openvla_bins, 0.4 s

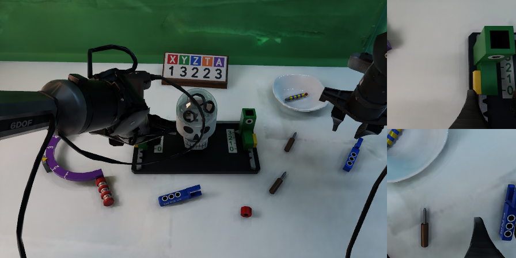R 302 -4 630, 7 47 88, 87 40 -29, 35. L -103 12 619, -3 21 98, 100 0 3, 35. Camera 537, 3 -67 -75

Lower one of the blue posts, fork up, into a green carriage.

137 136 128 118 130 134 92 128 128 128 128 128 128 92
